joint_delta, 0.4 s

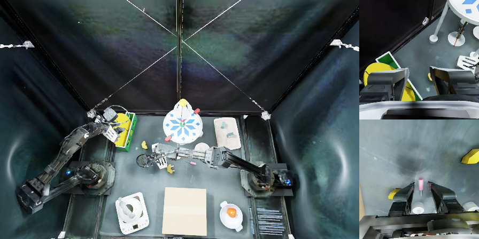R joints -12 54 -45 3 76 -33, 110 104 13, -3 7 -100, 93 36 0, 35. L joints 56 -44 36 -9 54 13, 212 295 284, 48 -49 -73, -71 -70 1, 31. Camera -204 -2 1250, 43 0 -90, 1 -100 1

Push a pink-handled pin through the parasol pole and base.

R500502499501498499495 L501505500499499501504
